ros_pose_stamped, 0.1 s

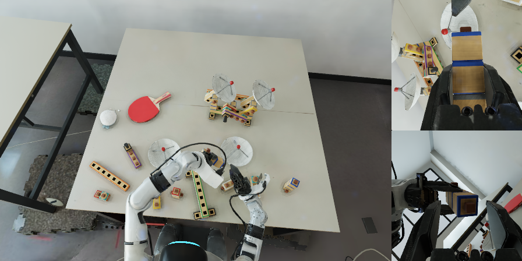R 352 -144 210, 66 58 48, 67 -15 -73, 50. L 377 -70 229, 36 -55 -75, -58 49 -64, 31. Camera 65 -12 1050, 47 2 -88, 6 -100 1
right_pose: {position: {x: 0.3517, y: -0.1444, z: 0.2102}, orientation: {x: -0.505, y: 0.064, z: -0.567, w: 0.648}}
right_gripper: {position: 0.0504}
left_pose: {position: {x: 0.3773, y: -0.0705, z: 0.2292}, orientation: {x: -0.365, y: 0.862, z: -0.347, w: 0.064}}
left_gripper: {position: 0.0312}

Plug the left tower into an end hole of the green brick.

right_pose: {position: {x: 0.3517, y: -0.1464, z: 0.2093}, orientation: {x: -0.506, y: 0.067, z: -0.567, w: 0.646}}
right_gripper: {position: 0.0517}
left_pose: {position: {x: 0.3796, y: -0.0583, z: 0.2179}, orientation: {x: -0.329, y: 0.894, z: -0.276, w: 0.125}}
left_gripper: {position: 0.0000}
